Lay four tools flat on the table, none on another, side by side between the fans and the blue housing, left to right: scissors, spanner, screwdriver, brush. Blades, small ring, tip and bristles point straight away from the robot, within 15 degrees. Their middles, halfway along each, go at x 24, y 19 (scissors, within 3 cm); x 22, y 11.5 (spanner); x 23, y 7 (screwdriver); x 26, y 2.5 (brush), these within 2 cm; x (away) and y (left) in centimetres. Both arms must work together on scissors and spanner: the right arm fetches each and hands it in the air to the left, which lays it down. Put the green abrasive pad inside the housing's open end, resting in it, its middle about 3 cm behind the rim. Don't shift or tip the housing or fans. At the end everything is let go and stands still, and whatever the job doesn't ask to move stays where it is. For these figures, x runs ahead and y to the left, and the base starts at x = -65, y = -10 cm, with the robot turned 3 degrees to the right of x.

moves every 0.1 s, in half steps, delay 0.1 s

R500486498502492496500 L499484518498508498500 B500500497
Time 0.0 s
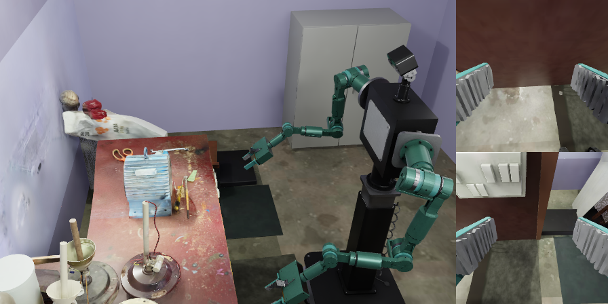C534 R529864756424564495492499600080e655818770 L544870532427569499495495600080e669818531 E500532

R504478490504484490500 L498472536498516494500
R503460488509474488495 L497456552498526492492
R501452486511468487495 L497444564499532490492
R501448488511466485494 L497438568497534490491
R503448488511466483495 L497438566497536490494
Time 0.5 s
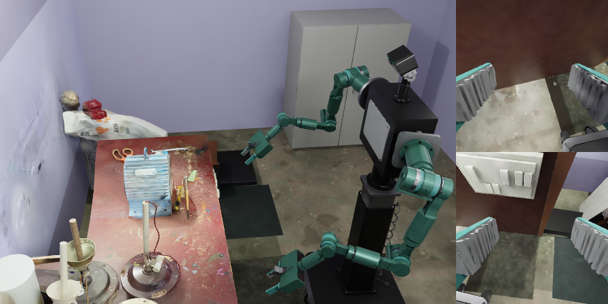C534 R528852753433572483470495595075e645813781 L545858545435575514519498598071e661816525 E500532

R503448488511466485494 L495440564497536490492
R500448490509464484500 L495440564497534490493
R500450490509464482495 L495440564496534490491
R500450490511466485500 L495440564496536490494
R503450488511466485494 L493440564496536490492
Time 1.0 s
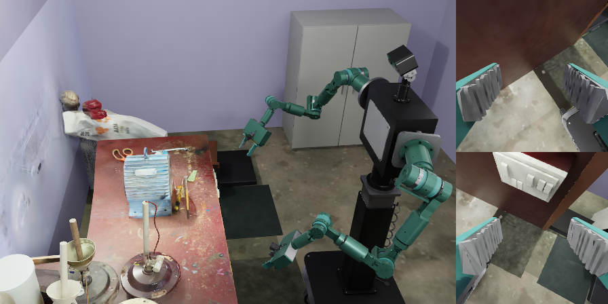C534 R528838750451582471441494581068e625801794 L545843562451582530551499586060e642810521 E500532

R502452490511466485495 L495442562496534490494
R500450490511466485494 L495442562496534490492
R500450490511466485500 L495440562497534488494
R500450490509466484495 L495440564497534488492
R500450490509466484500 L495438564496536490494
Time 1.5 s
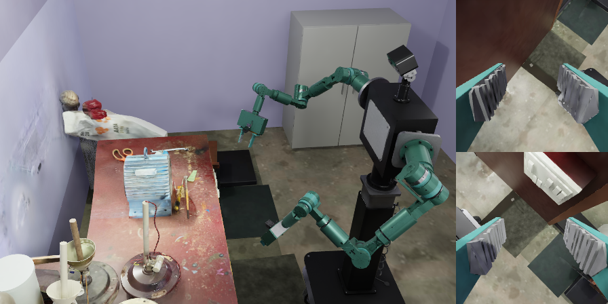C534 R528824747473591467419497558059e606786796 L545828578471588539576496565049e620799525 E500532

R501448488511464485495 L495438566496536490492
R501448488511464485500 L495438566496534490493
R501448488509466484494 L495436566496534490491
R501446488509466482495 L497436566496536490493
R501444488509466484494 L497436568497536488492
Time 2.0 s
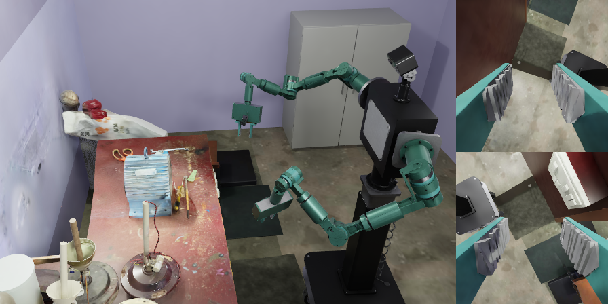C534 R527810745497595470405506530052e589768788 L544813594494591541593490536037e601781538 E500532

R501444486509466484500 L497434570497534488494
R501444488511466485494 L497432570496534490491
R501442486511466485495 L499432572498534490493
R501452488509472486495 L499442560498526492493
R500462490506478490500 L498452548498520494495
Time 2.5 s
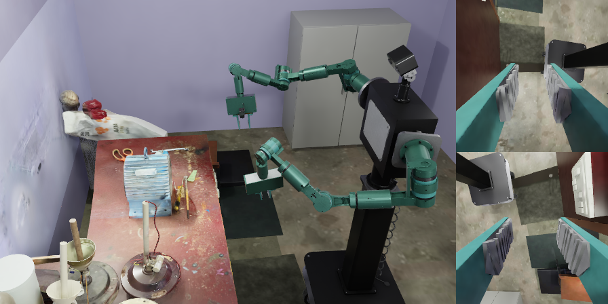C534 R527796743517596480402518503044e578749777 L544797610515592536598481507026e590759554 E500532

R502482494504488494500 L499476528498510496500
R504496496 L499490512
R504502498 L500498504
R504504500
R504504500
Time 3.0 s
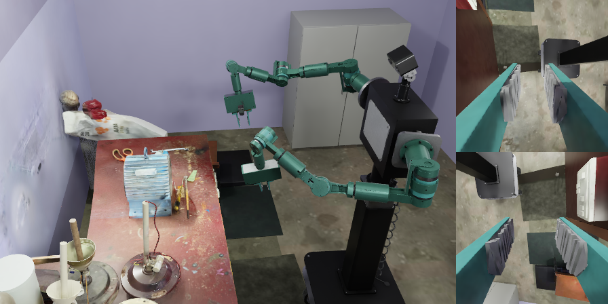C534 R527793742520596482402520498043e575742772 L544794614519592534598479502024e587750560 E500532

R504504500
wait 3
B504498502
B509495504
B513493506
B516492507
B517491507
B517491509
B517491509
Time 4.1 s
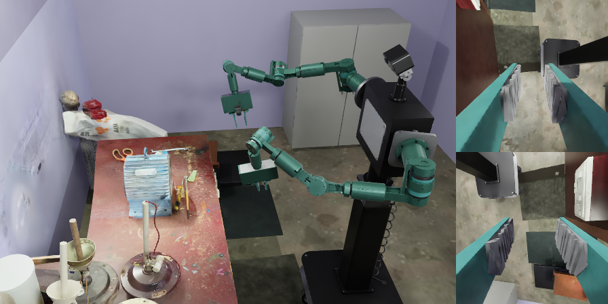C534 R522793742520596483402520497043e570742772 L540794614518592535598479503024e585750561 E500532

B517491509
B517491509
B517491508
B517491508
B517491508
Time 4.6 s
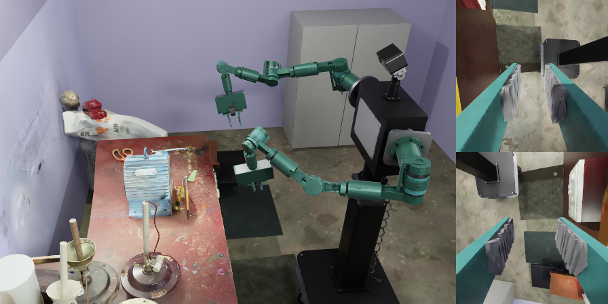C534 R514793741520596483402520495043e561742773 L535794614518592535598479506024e581750562 E500532

B517491509
B517491509
B517491509
B517491509
B517491508
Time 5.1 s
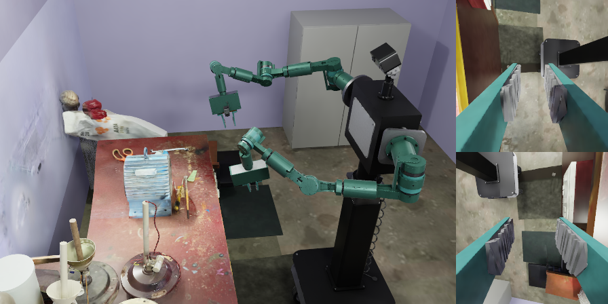C534 R507793740521596484402520493043e553742773 L531794613517592535598479508024e577750562 E500532

B517491508
B517491509
B517491509
B517491509
B517491509
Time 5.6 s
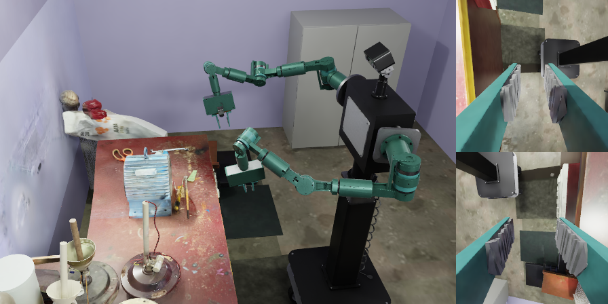C534 R499793739521596484402520491043e545742773 L526794613516592536597479510024e574750563 E500532

B517490508
B517490508
B517490508
B517491508
B517491508
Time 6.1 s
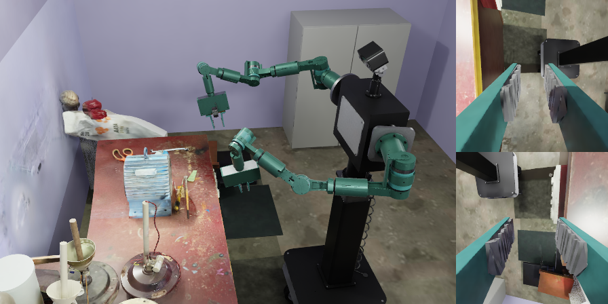C534 R492793738521596484403520489043e537742772 L521794612515592536597479512024e570750563 E500532

B517491509
B517491509
B517491509
B517491509
B517491508
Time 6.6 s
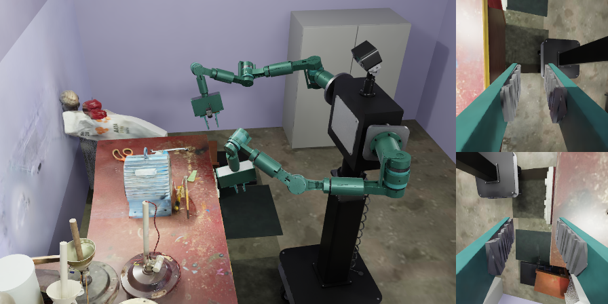C534 R485793737522596485403520487043e529742772 L517794611515592536597479514024e566750563 E500532

B517491508
B517491508
B517491508
B517491509
B517491509
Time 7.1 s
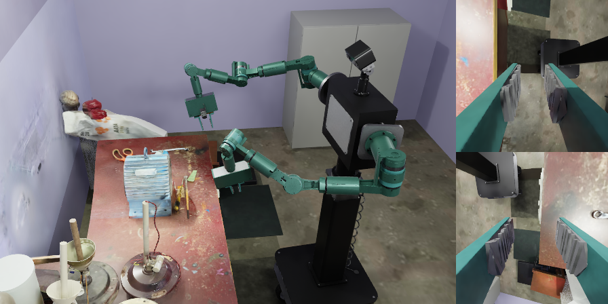C534 R477793735522596485403520485043e521742771 L512794611514592537597479516024e563750564 E500532

B517491509
B517491509
B517491508
B517490508
B517490508
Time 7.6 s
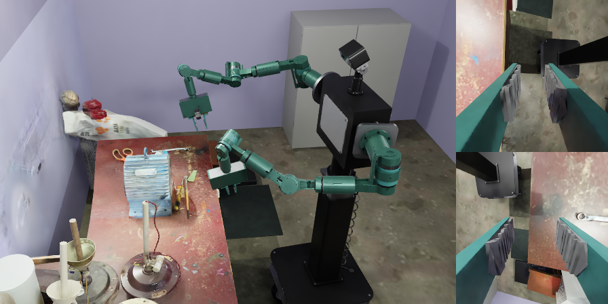C534 R470793733522596486404520483043e513742770 L507794610513592537596479518024e559750564 E500532

B517490509
B517491509
B517491509
B517491509
B517491508
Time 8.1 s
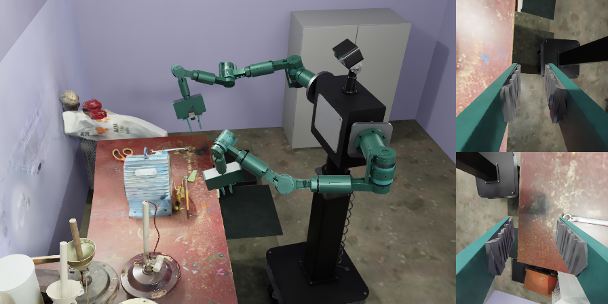C534 R463793731523596486404520480043e505742769 L503794608512592537596479520024e555750564 E500532

B517491508
B516491509
B516491508
B516491509
B517491509
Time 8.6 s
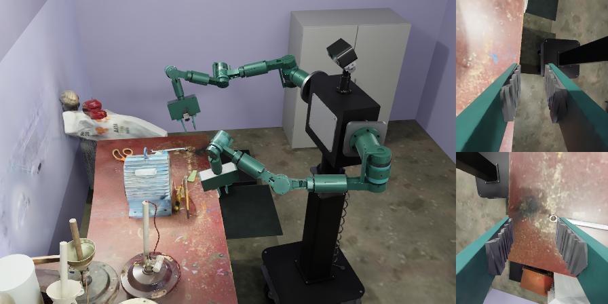C534 R456793729523596487404520479043e497742768 L498794607511592537595479522024e552750564 E500532

B517491508
B517491509
B517490508
B517490508
B517490509
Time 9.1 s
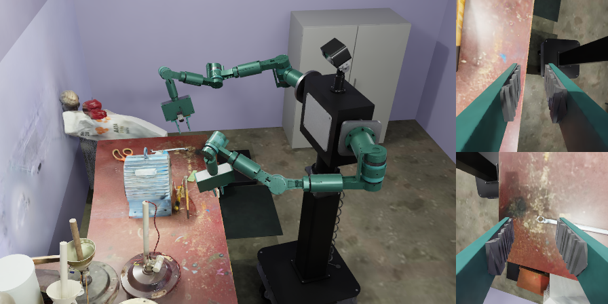C534 R449793727523596487405520476043e489742767 L494794606511592538595479524024e548750564 E500532

B517491509
B517491509
B517491509
B517491508
B517491508
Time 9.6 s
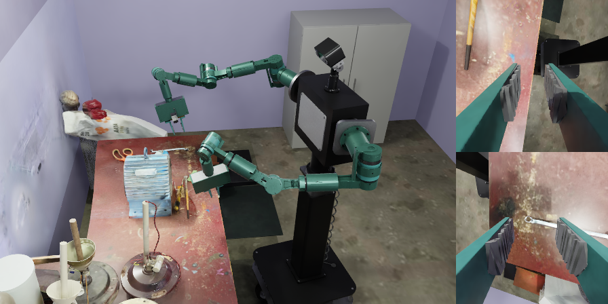C534 R442793725523596488405520474043e481742765 L489794605510592538594479526024e545750563 E500532

B517491508
B517491508
B517491509
B517490509
B517490509
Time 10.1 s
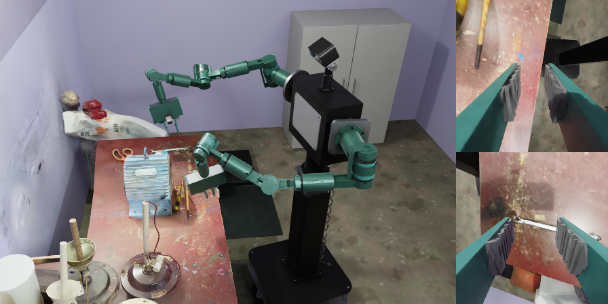C534 R435793722524596488406520472043e473742764 L485794603509592538594479528024e541750563 E500532

B517490509
B517491508
B516491508
B516491508
B516491509
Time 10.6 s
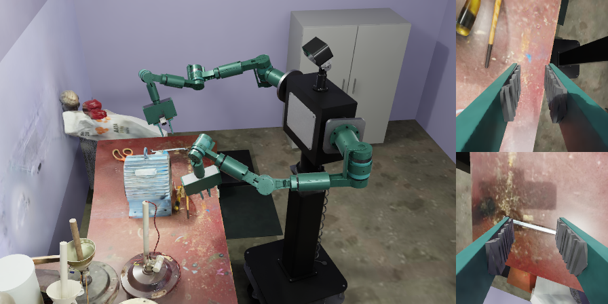C534 R428793720524596489406520471043e466742762 L480794602508592538593479530024e537750563 E500532

B517491509
B517491509
B517491509
B517491508
B517491508
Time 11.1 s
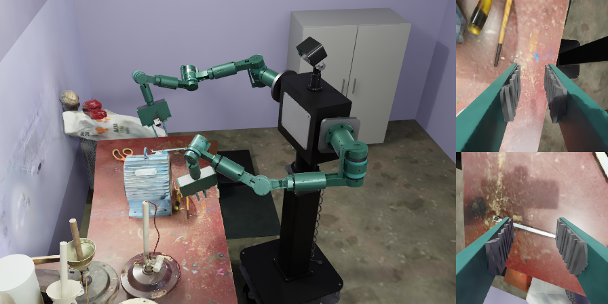C534 R421793717524596489407520468043e458742760 L476794600507592538592479532024e534750562 E500532

B517491508
B517490509
B517490509
B516490509
B516491509
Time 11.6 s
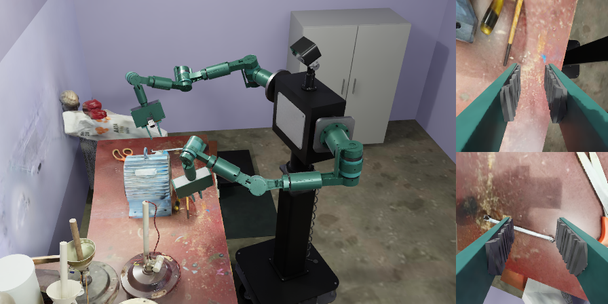C534 R414793714524596490408520467043e450742758 L471794598507592539592479534024e530750562 E500532

B516491508
B517491508
B517491509
B517491508
B517491508
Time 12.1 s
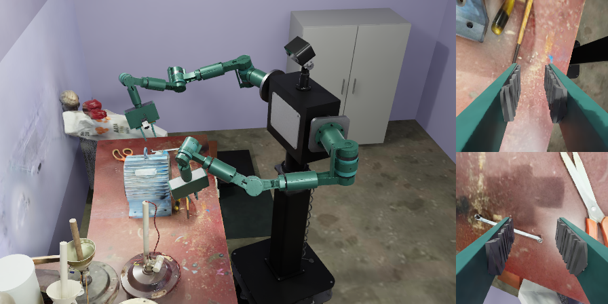C534 R407793711525596490409520465043e443742756 L467794596506592539591479536024e527750561 E500532

B512493506
B508495504
hold
hold
hold
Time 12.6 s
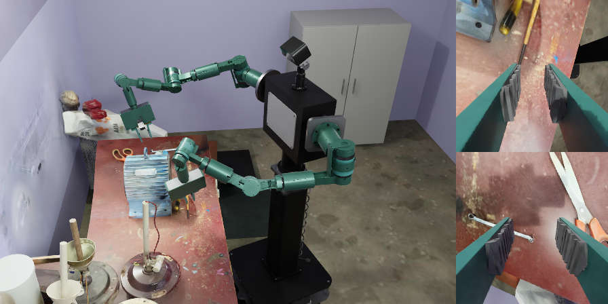C534 R404793709525596491409520464043e438742754 L465794595505592539591479537024e525750561 E497535

hold
E406601
E406601
E448559
E489514
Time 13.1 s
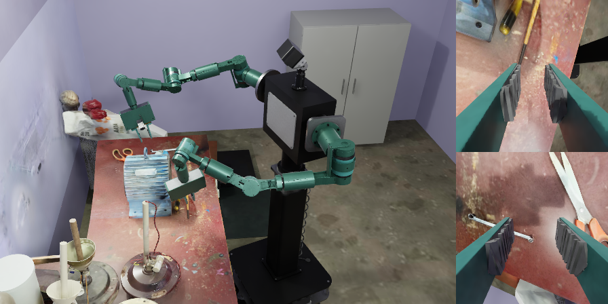C534 R404793709525596491409520464043e438742754 L465794595505592539591479537024e525751561 E483550

hold
hold
L493528509501510508500e506522499
L481588535504530526500e520568500
L483632557505544537500e534602501
L496612550504538528500e532586503
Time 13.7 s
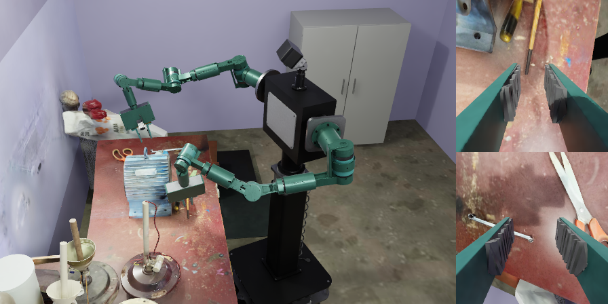C534 R404793709525596491409520464043e438742754 L462809602497591540598495518024e527758561 E481552

L502550524503516512500e516540501
L499510506
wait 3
L500504498
L498506498
L496508498
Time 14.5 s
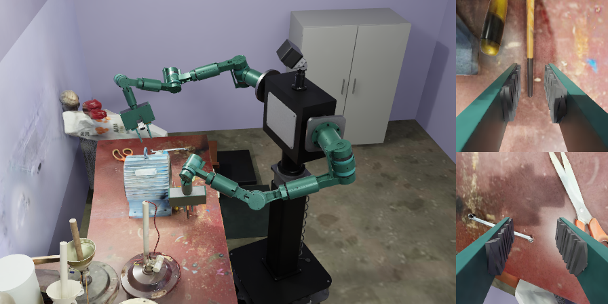C534 R404793709525596491409520464043e438742754 L462816605495591542599500510024e530767561 E481552

L498506500
L500506500
L500508500
L500510500
L500508500
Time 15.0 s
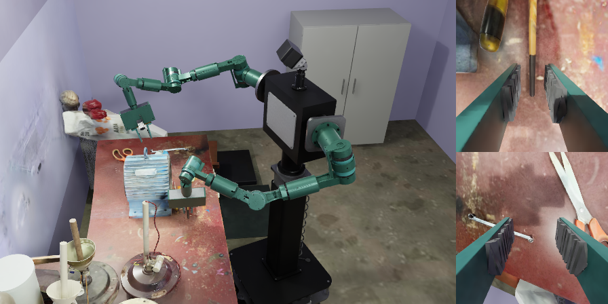C534 R404793709525596491409520464043e438742754 L461818605495591542599500511024e531767561 E481552

L500508500
L500508500
L500510500
L500506500
L500506500
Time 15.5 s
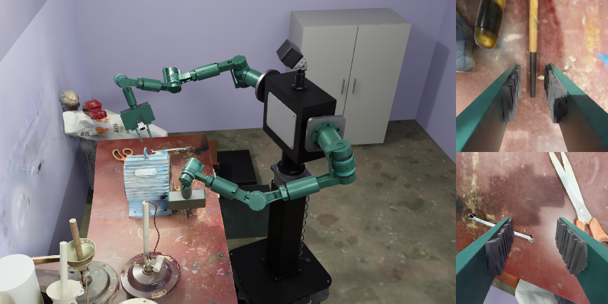C534 R404793709525596491409520464043e438742754 L461820605495591542599500511024e531768561 E481552

L500508500
L500510500
L500508500
L500506500
L500506500
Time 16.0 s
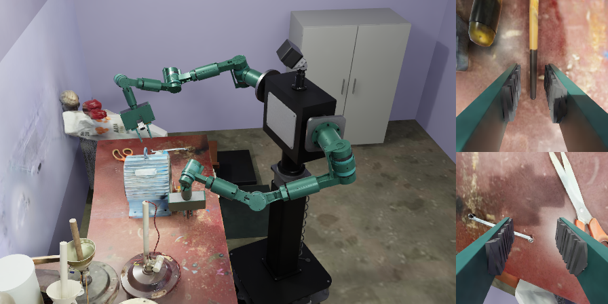C534 R404793709525596491409520464043e438742754 L461822605495591542599500511024e531768562 E481552

L502508500
L500500500
L500500500
hold
hold
L500502500500500500477
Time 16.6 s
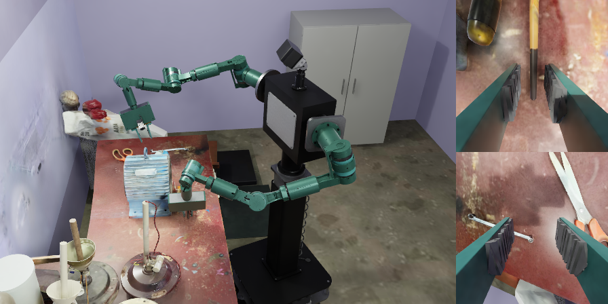C534 R403793709525596491409520464043e438742754 L461822605495591542599500511024e531769562 E481552

L500502500500500500477
L502502498500500500486
L502498500500500500494
L500500500500500500494
L500500500500500500494
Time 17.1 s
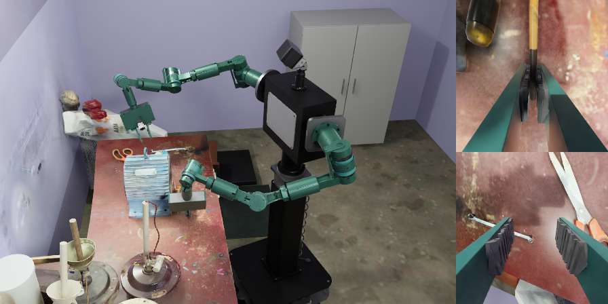C534 R403793709525596491409520463043e438742754 L461822605495591542599501511007e531769561 E481552

L500480500
L500460500
L514456501500488500494
L528462502500474500494
L536470503498470500494
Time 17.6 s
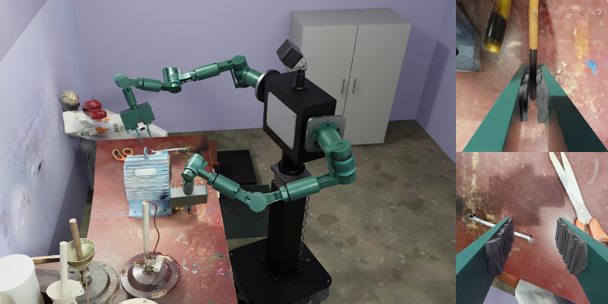C534 R403793709525596491409520464043e438742754 L464814605491591542598500521007e533770560 E481552

L540474503498470500494
L542474506500470500494
L542476506500470498494
L542476506498472498494
L544476508498472500494
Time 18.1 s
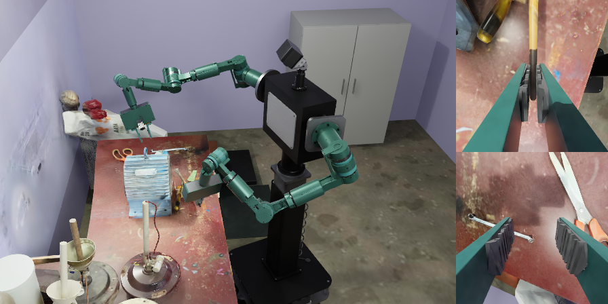C534 R403793709525596491409520464043e438742754 L474806606481591536588499548007e538779557 E481552

L526486506500484502494
L508498503
hold
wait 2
L512486497500496500494
L526472496500492500494
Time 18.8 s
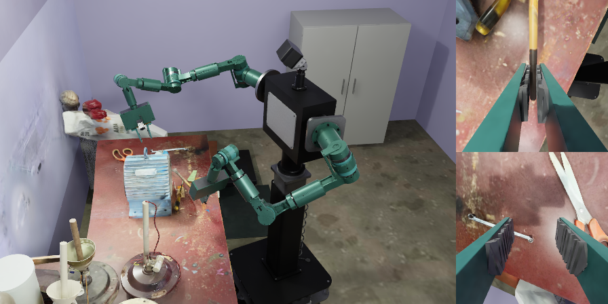C534 R403793709525596491409520463043e438742754 L479804607477591534583500555007e540782558 E481552

L535468495500494500494
L537470493500496500494
L559458491500490500494
L583446487500484500494
L581460487500474500494
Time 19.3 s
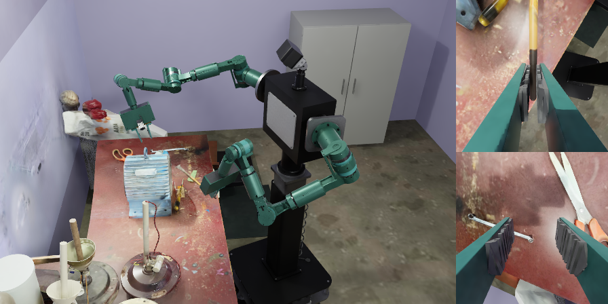C534 R403793709525596491409520464043e438742754 L493793604474591532577500563007e541783559 E481552

L569480488500466500494
L553494490500466502494
L543502494500468502494
L537508493500466500494e508510505
L535512493498464500494e506506499
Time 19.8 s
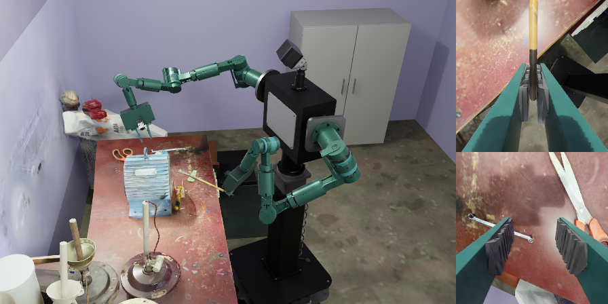C534 R403793709525596491409520464043e438742754 L507791602465591522553500585007e543787565 E481552

L529514492498466500494
L525514494500470500494
L523516494500470500494
L521518494500466500494e506506497
L514520495500464500494e505502488
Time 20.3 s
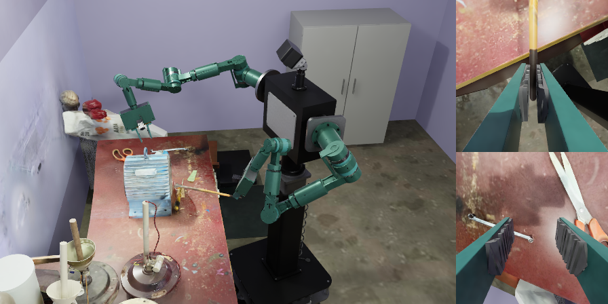C534 R403793709525596491409520464043e438742754 L513795600460591510523499597007e545790567 E481552

L509524491498466502494
L481534492498466502494
L454542494500466500494
L464530495500476500494
L460522499500490500494
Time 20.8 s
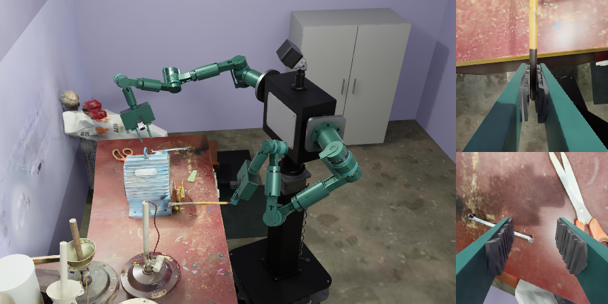C534 R403793709525596491409520463043e438742754 L508803599458591498495500600007e547791564 E481552

L444524499
L452520498
L454518498
L450520500
L454518500500498500494
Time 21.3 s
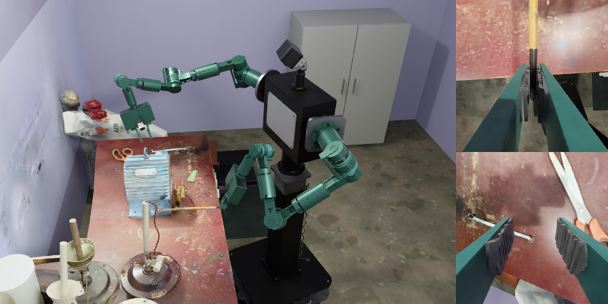C534 R403793709525596491409520463043e438742754 L495808599458591498494500600007e548791560 E481552

L474510500
L480512500
L478516500498498500494
L480514498
L484512501
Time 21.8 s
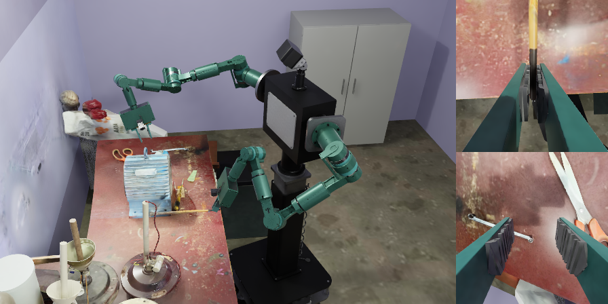C534 R403793709525596491409520463043e438742754 L489812599458591496492501600007e547790559 E481552

L488510501
L490508499
L490506499500498500494
L492504499
L492506499
